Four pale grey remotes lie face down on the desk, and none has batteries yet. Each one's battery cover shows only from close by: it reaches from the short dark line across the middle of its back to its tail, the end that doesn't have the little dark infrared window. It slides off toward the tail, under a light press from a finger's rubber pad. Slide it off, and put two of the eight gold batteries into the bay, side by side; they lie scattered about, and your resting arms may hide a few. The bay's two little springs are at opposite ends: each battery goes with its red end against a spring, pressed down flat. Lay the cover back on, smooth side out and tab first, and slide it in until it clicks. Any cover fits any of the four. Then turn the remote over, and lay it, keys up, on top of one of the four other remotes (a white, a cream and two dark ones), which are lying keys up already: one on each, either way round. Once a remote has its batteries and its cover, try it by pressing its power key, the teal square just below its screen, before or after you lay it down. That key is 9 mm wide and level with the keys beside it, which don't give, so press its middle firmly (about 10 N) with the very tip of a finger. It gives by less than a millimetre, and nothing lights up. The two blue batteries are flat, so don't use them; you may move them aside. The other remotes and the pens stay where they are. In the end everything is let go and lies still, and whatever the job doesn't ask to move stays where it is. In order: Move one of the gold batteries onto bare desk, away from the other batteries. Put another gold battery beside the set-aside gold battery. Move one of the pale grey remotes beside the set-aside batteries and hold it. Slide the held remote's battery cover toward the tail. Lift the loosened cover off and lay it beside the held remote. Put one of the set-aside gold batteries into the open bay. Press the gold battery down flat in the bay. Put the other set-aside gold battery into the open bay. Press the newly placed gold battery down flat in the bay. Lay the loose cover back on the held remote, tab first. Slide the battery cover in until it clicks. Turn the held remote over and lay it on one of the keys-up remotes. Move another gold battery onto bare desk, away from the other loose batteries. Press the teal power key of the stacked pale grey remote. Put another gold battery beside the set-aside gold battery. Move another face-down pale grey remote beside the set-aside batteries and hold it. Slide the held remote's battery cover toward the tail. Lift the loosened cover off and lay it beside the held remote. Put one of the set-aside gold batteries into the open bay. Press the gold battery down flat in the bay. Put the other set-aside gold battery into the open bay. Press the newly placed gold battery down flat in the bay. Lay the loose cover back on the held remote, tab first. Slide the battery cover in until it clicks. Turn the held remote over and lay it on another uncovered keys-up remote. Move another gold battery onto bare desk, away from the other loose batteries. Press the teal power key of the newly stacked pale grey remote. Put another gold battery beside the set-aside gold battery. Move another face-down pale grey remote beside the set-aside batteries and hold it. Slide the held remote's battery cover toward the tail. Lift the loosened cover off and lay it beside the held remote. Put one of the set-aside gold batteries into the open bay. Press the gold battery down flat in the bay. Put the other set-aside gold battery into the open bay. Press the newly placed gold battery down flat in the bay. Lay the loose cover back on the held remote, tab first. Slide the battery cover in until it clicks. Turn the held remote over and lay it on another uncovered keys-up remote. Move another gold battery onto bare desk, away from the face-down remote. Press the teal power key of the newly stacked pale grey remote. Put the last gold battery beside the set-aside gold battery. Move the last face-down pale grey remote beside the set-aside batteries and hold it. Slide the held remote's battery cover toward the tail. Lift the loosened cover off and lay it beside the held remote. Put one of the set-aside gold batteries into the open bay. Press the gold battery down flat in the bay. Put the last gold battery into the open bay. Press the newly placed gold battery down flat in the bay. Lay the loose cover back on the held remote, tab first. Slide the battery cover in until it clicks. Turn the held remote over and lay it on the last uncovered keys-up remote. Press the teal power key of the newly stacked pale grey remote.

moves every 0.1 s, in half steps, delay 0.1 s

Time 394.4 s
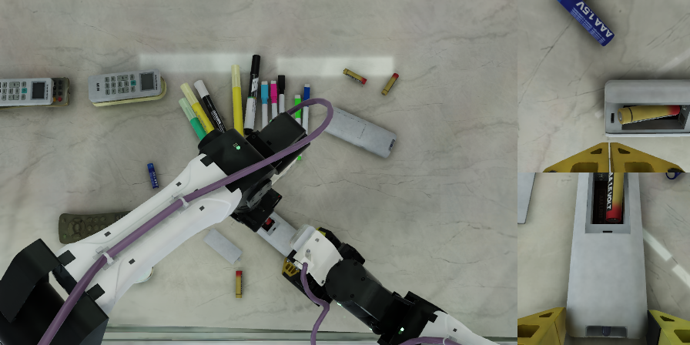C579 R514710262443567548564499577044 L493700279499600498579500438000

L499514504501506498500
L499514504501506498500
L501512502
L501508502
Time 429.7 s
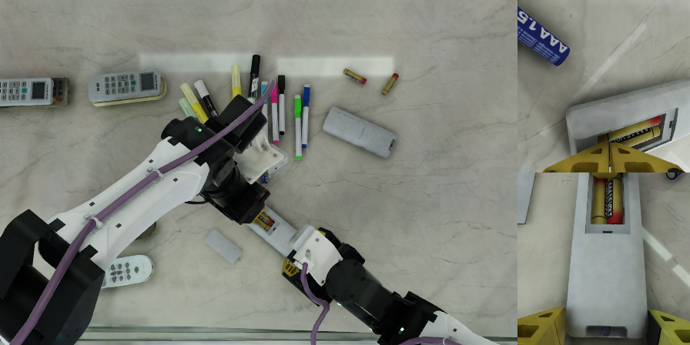C579 R514710262443567548564499577044 L496707276533591475570458442000

L491590490496502507500
L492592492498502509500
L492592492498502509500
L492592494498502509500
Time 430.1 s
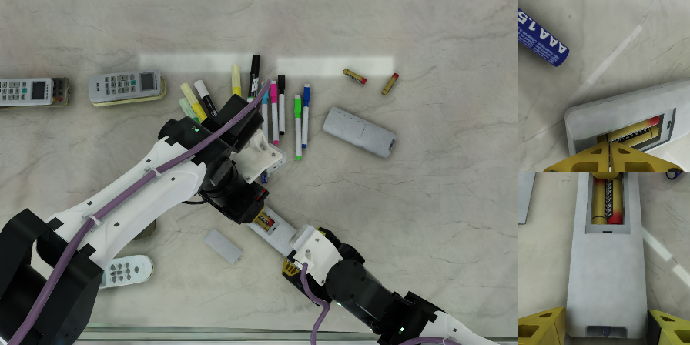C579 R514710262443567548564499577044 L496707276535590474570457443000

L492590494498502509500
L492590494500502508500
L492590494500502508500
L492590494501502510500
L492590494501502510500
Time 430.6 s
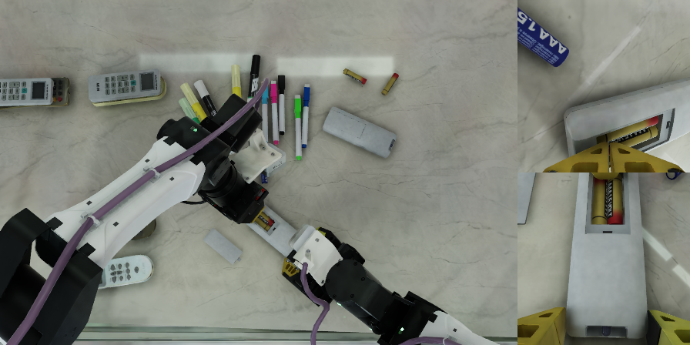C579 R514710262443567548564499577044 L496707276536590474569456443000

L492590494501502510500
L489578488497502513500
L485566483495502514500
L483538482492502517500
L477512477490504519500
L483484482492504517500
L486456487493502514500
L493448496496500509500
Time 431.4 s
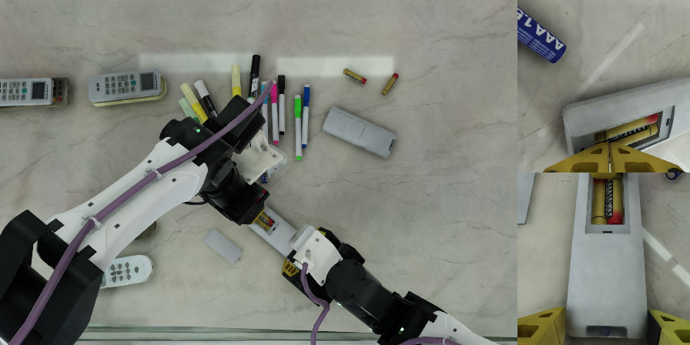C579 R514710262443567548564499577044 L496706275533591474570458442000

L500446506501500504500
L499458502
L496468499
L495474495
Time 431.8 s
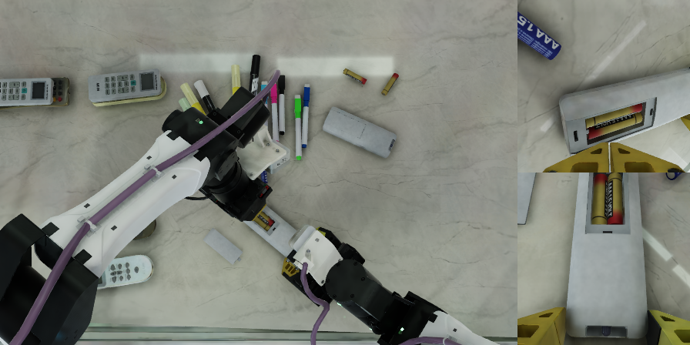C579 R514710262443566548564499577044 L496702276531591474570459442000

L495476497
L498476499
L498476499
L498476501
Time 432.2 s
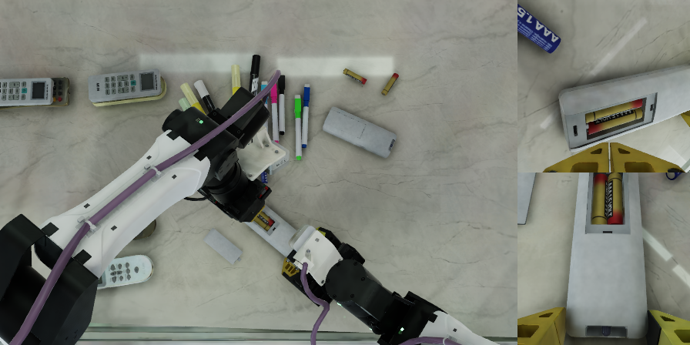C579 R514710262443566548564499577044 L496702276530591473571460442000

L500480500
L501486502
L501494502
hold
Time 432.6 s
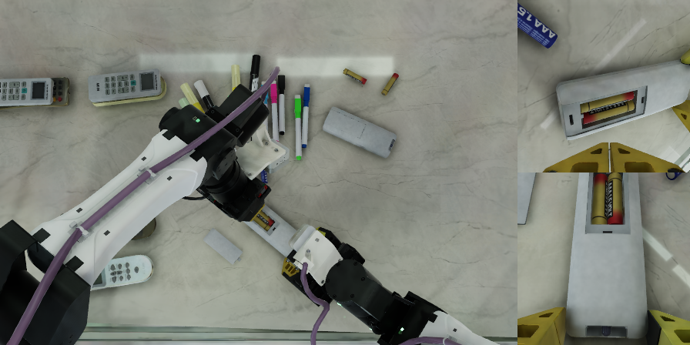C579 R514710262443566548564499577044 L496699276530592474571460442000

hold
hold
L494502500504510501540
L489502497509520502540
L475502492519548501525
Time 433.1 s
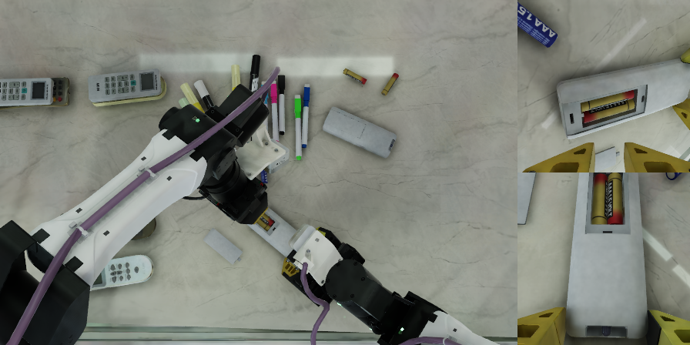C579 R514710262443566548564499577044 L496699276530592474570460441016

L465502486527572499500
L459502478535598493500
L451508469539614490500
L445516465537624484500
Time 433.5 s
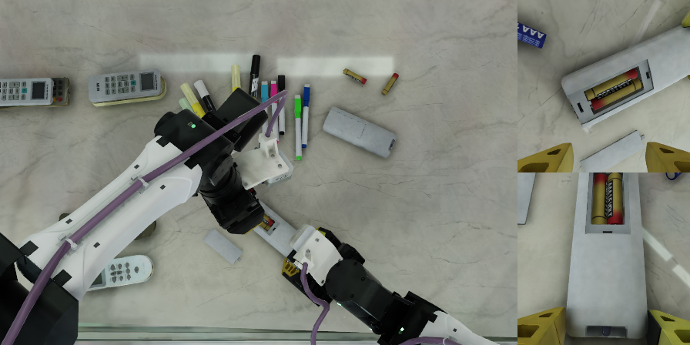C579 R514710262443566548564499577044 L493697276525594478550468420040

L447520472540630477500
L453522479536628470500
L459522484532626465500
L467526492526606466500
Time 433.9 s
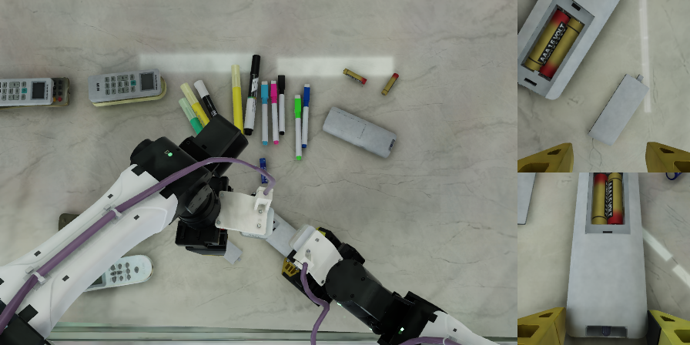C579 R514710262443566548564499577044 L483698267520596480484483403040

L476528494521590468500
L490530494512564474500
L501528496507542478500
L505526497502524483500
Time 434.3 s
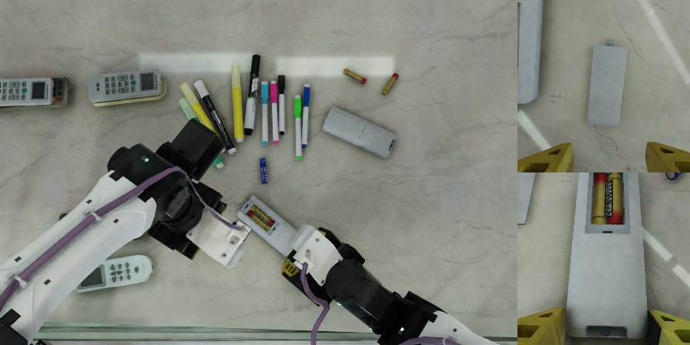C579 R514710262443566548564499577044 L478700266521596480447494415040

L507524496499512488500
L505520497497504490500
L505520495496500491500
L504520493494500493500
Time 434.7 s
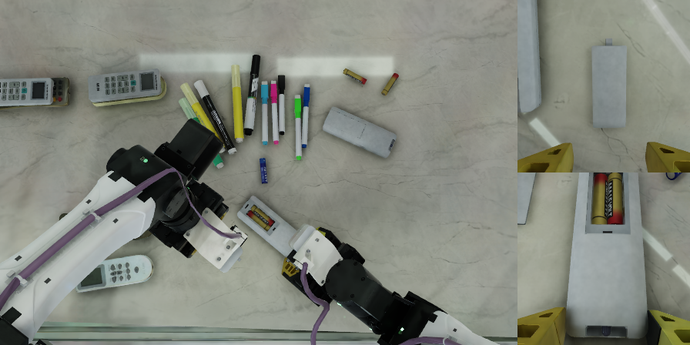C579 R514710262443566548564499577044 L478701267523595481438499421040

L504520491494500493500
L502518493494498493500
L502516493494498493500
L503512497497498495500
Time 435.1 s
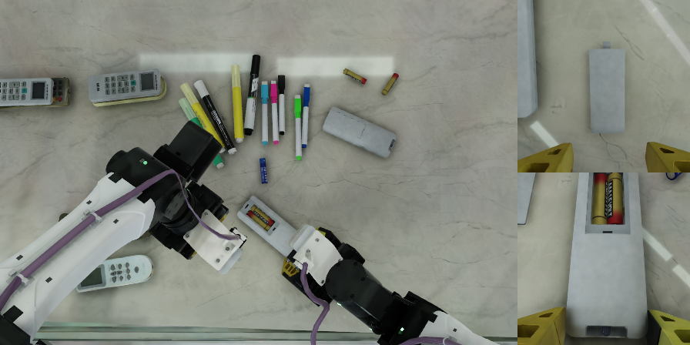C579 R514710262443566548564499577044 L478702266525595480438499421040

L503508497
L501506498
L499504498
L498504499
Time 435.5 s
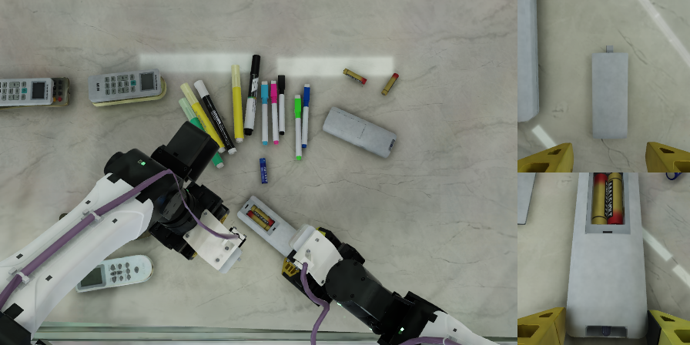C579 R514710262443566548564499577044 L479703266527594479439501421040

L498504499
L498504499
L498504499
hold
hold
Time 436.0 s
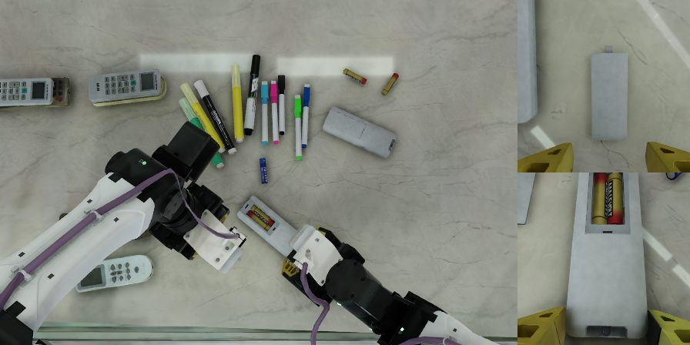C579 R514710262443566548564499577044 L479703266527594479439500421040

hold
L498506499502500506500
L498510501504500507500
L498520501507502511500
L501528504512500513500
L499534504512500513500
L499534504510500514500
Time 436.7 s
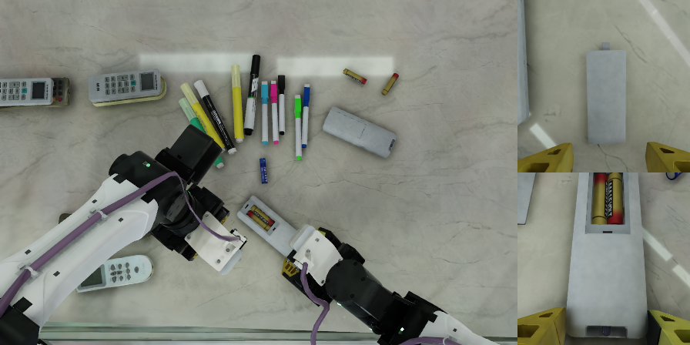C579 R514710262443566548564499577044 L479706266525595479438499422040

L498530509509498510500
L499524511508496508500
L500516508508496506500
L500512508506496507500
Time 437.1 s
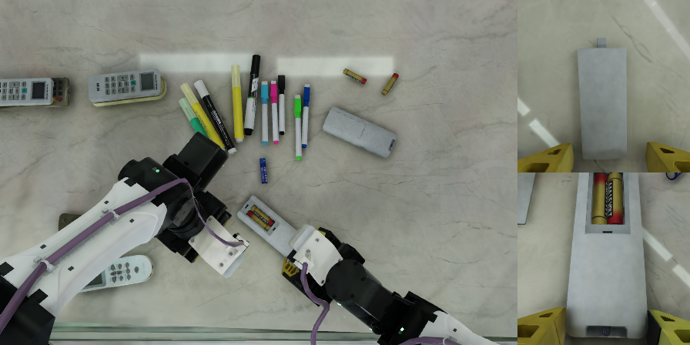C579 R514710262443566548564499577044 L479710265522596480437499422040

L500508506506496507500
L499506504506496507500
L499502504506496507500
L499502504506496507500
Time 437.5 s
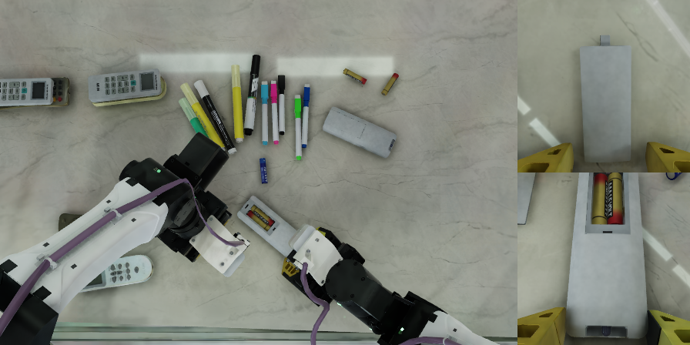C579 R514710262443566548564499577044 L479711266522596481437499422040

L499502504506498507500
L499502504506498507500
L499502504506498507500
L499502504506498507500
L499502504506498507480
L499502504506498507480
L499502502504498507489
L499502502503496505500
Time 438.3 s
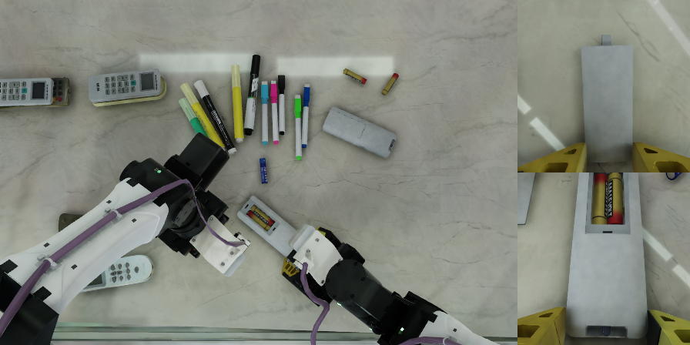C579 R514710262443566548564499577044 L479711266522596481437499422025

L499502502503498505500
L499502502503498505500
L500474506505498505506
L502446508507498504500
L499426504505498505500
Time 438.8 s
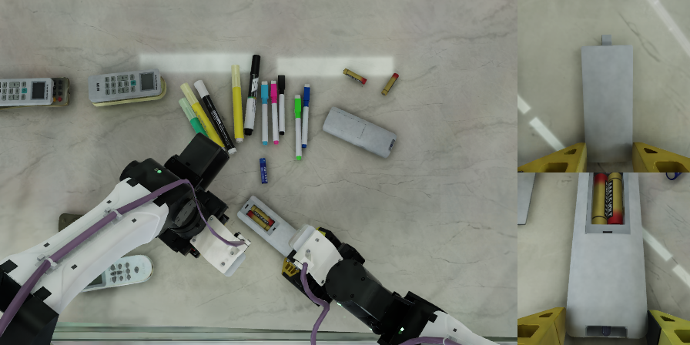C579 R514710262443566548564499577044 L479711266521596481438499422025

L496410501505498503500
L497410505505498503500
L499418504503498505500
L508448516499498511500
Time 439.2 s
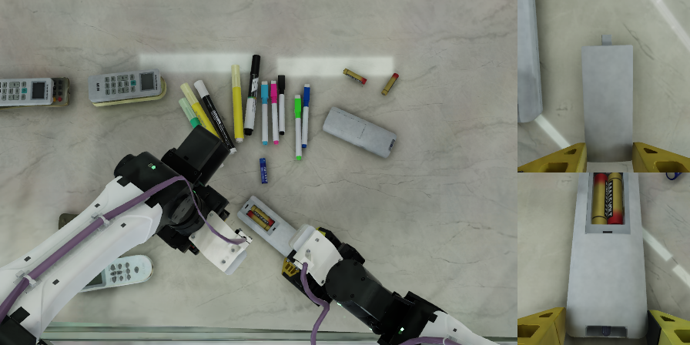C579 R514710262443566548564499577044 L480702267522596483437501422025

L515472525493498514500
L527488539492498517500
L530500544492498519500
L521506532492498517500
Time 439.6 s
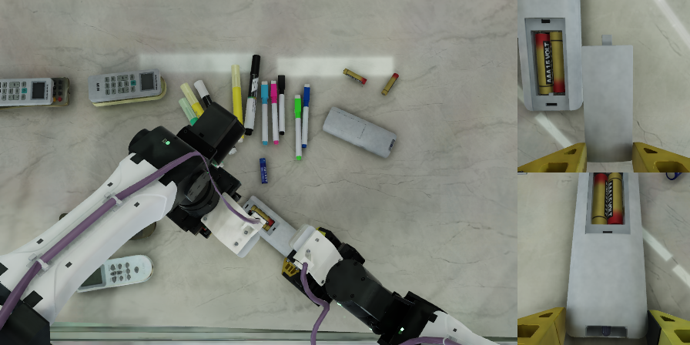C579 R514710262443566548564499577044 L485699274519597483437498422025

L511512518492498517500
L505520513495498512500
L509522518500498508500
L508514516503498505500
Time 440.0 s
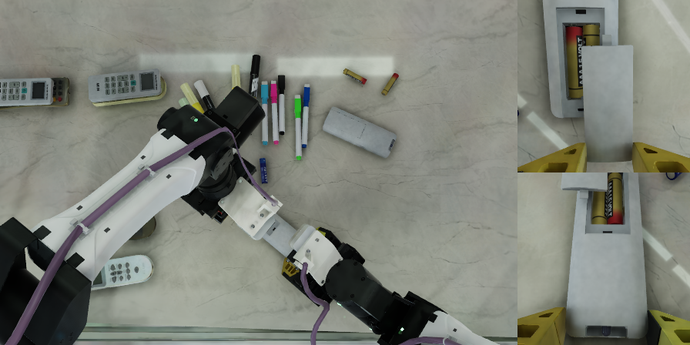C579 R514710262443566548564499577044 L488703278515597479437493423025

L511506518507498502500
L511498518508498500500
L510494516508498500500
L510494514506498500500
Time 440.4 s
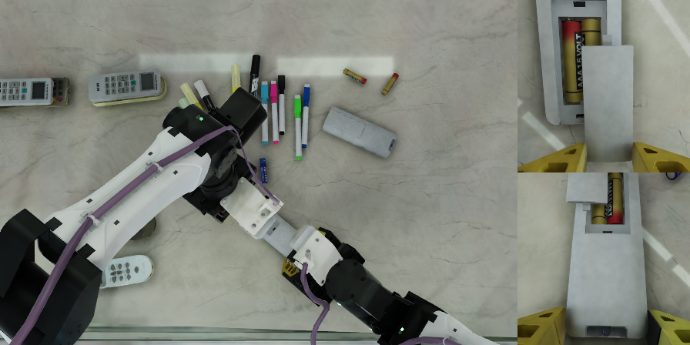C579 R514710262443566548564499577044 L488706279514597479437492423025

L509494512504498501500
L509494512506498500500
L509494512507498502500
L507494513
L505494511
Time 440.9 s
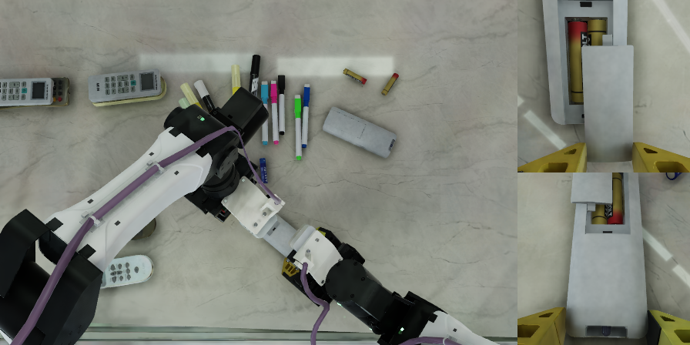C579 R514710262443566548564499577044 L489705279514597480437493422025

L502498506
hold
hold
hold
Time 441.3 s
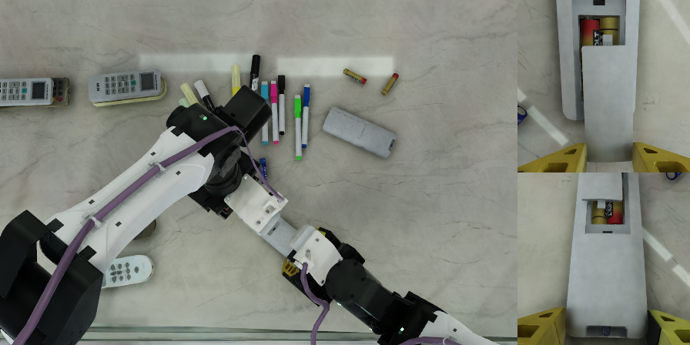C579 R514710262443566548564499577044 L489705280513597482438494422025

hold
L502502499498502499500
L504502501
L506504500
L508504498497504497500
L505506497497504497500
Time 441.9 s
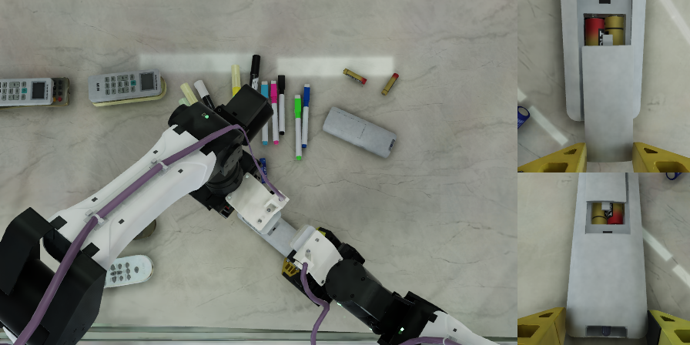C579 R514710262443566548564499577044 L489705281513597482438494422025

L505508497497506497500
L505508497497504497500
L505508497497504497500
L505508497
L505508497
L505508497
L503508497
L503506497
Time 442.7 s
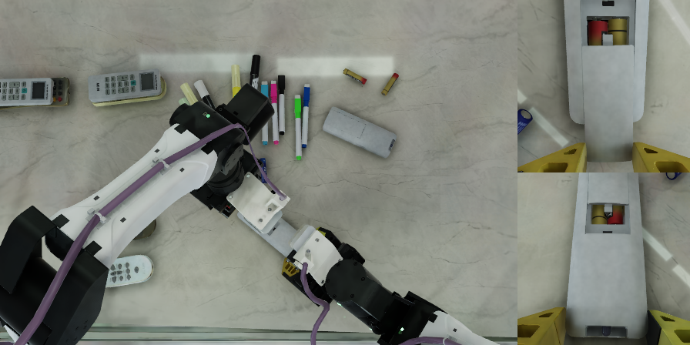C579 R514710262443567548564499577044 L490706281514597481438494422025

L501506498
L499504498
hold
hold
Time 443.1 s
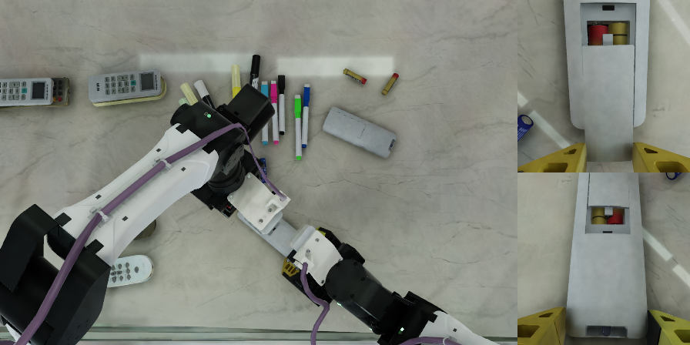C579 R514710262443567548564499577044 L491706281515597480437494423025

hold
L498502499499500502514
L498502499501500502511
L498498499501500502506
L501488502
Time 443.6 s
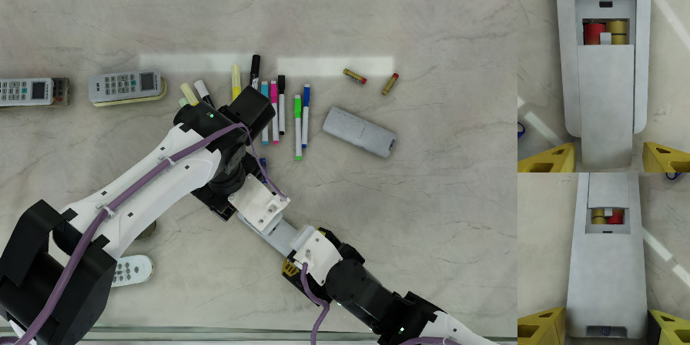C579 R514710262443567548564499577044 L490708281514597479437492423037

L500488500
L498488501
L495490505
L490492509506500498500
L482496517508500498500
L472500526512500497500
L470500526512500497500
L469498531514498496500
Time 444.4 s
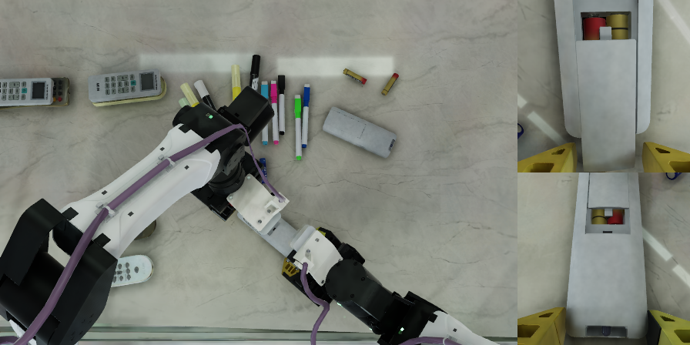C579 R514710262443567548564499577044 L489709281514597480436493424036

L486494535512500497500
L502492532510500497500
L513492534508500498500
L521496540508500498500
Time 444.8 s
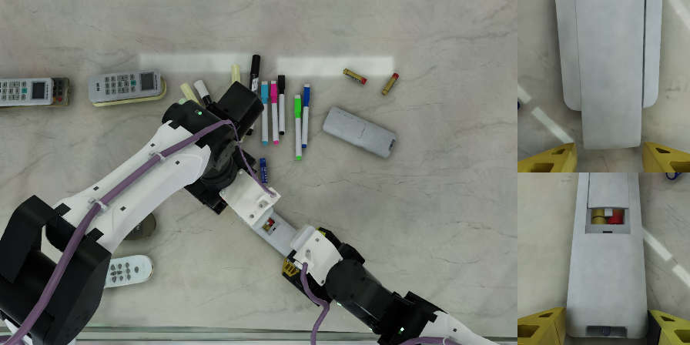C579 R514710262443567548564499577044 L488710285515598484436497423036

L520504528
L513514509
L513514493
L521510484
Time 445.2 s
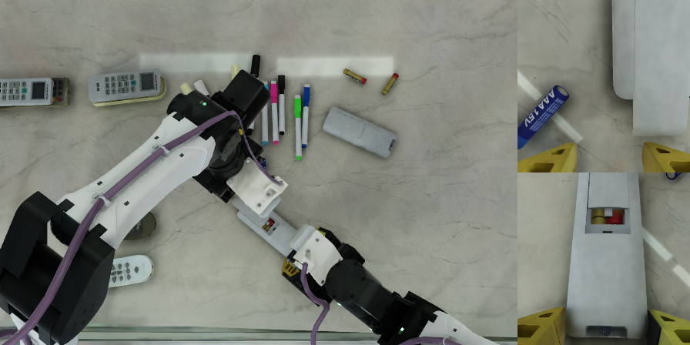C579 R514710262443567548564499577044 L491709289517598487436501424036

L527508478496498501500
L529508478496494499500
L529506478490492494500
L535506474487492489500
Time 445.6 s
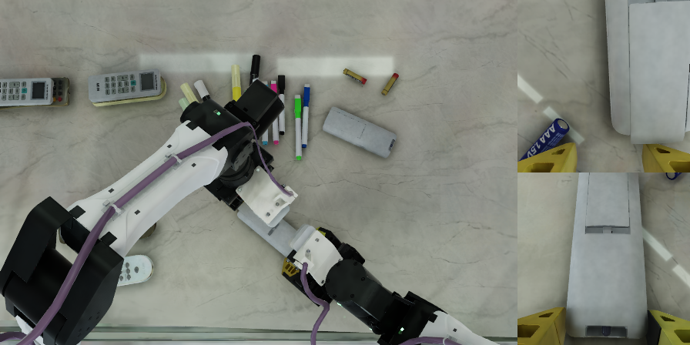C579 R514710262443567548564499577044 L494709286516598486434500425036

L538504470484494486500
L540504465481494484500
L538504465481494482500
L540504465480494480500
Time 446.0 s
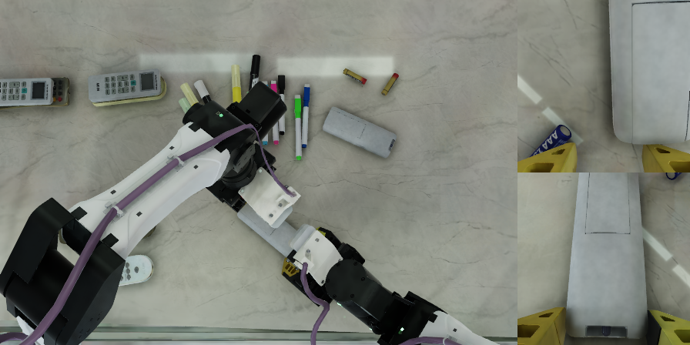C579 R514710262443567548564499577044 L495709285516598486435500424036

L540504465480496480500
L540504463481496482500
L540504463481496482500
L540504463481496482500
L540504463481496482500
L540504463481496482500
L540504463481496482500
L540504463481496482500
L532506471481496484500
L525506477484496488500
L507504488487496491500
L490502501490496494500
L472488495492496494500
L457474486493498496500
L447456470497498490500
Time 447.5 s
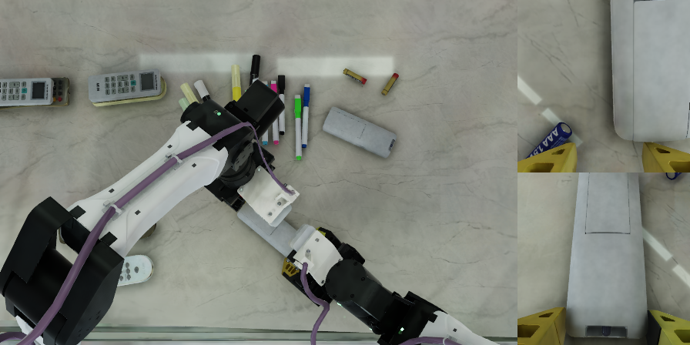C579 R514710262443567548564499577044 L494709285517597485435500424036

L448432460504498484500
R498484501498500499490 L462422458520500474500
R499470502497500495490 L479424468532500465500
R493444496489498505490 L485434473541500458500
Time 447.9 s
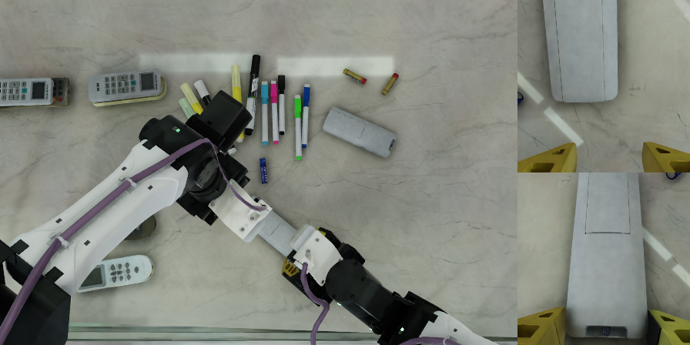C579 R514710261443567547564499577044 L485701278521597489436506424036

R485424491483496515490 L487440481548500454500
R469392500468500545490 L490438486552498453500
R449362511457506573490 L496434493555498451500
R439344535443514598490 L514424515560496445500
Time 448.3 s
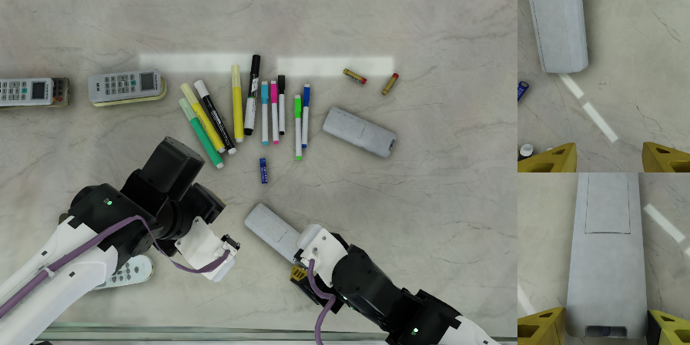C579 R517705259443573538564511576044 L479693270537592509439532428036

R433336546432518611490 L525416531563492440500
R444330556424516615490 L539410548563488434500
R449320559422514615490 L546404558562486430500
R457314565421508611490 L549404560556486430500
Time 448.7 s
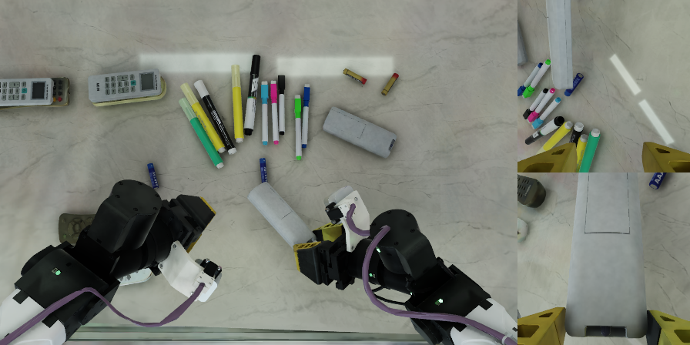C579 R516695265423559525563563546044 L480686270556575534451563440036

R466310569422502607490 L546402556552486429500
R476332568425500592490 L542400549548488432500
R487354561427498579490 L538398544548490432500
R489386546443498558490 L535396538547494434500
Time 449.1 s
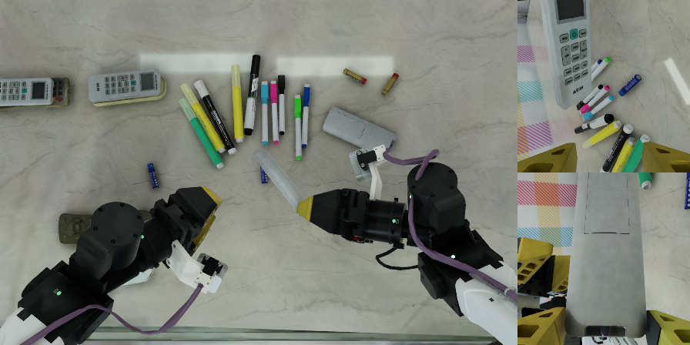C579 R515683274408536517536593500044 L484682275568555549469581451036

R493414535455500543490 L531400533544496437500
R491422523481498530490 L525410526539498442500
R491426521502496522490 L522414521537500445500
R491426521515496519490 L524432523529500451500
